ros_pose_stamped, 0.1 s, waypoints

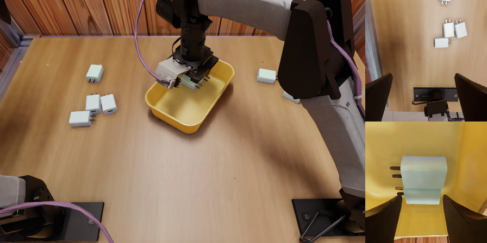R 397 -14 34, 2 1 -100, 61 79 2, 57. L 267 356 298, 44 0 -90, -1 -100 -1, 87. Camera -59 40 504, 51 -1 -86, -2 -100 1
right_pose: {position: {x: 0.3966, y: -0.0143, z: 0.0343}, orientation: {x: 0.324, y: 0.946, z: 0.006, w: 0.008}}
right_gripper: {position: 0.0569}
left_pose: {position: {x: 0.2668, y: 0.3564, z: 0.2983}, orientation: {x: -0.974, y: 0.003, z: -0.229, w: 0.002}}
left_gripper: {position: 0.0870}

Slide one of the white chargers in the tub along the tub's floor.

right_pose: {position: {x: 0.3937, y: -0.0113, z: 0.0251}, orientation: {x: 0.326, y: 0.945, z: 0.006, w: 0.005}}
right_gripper: {position: 0.0328}
left_pose: {position: {x: 0.2669, y: 0.3564, z: 0.2984}, orientation: {x: -0.973, y: 0.003, z: -0.229, w: 0.002}}
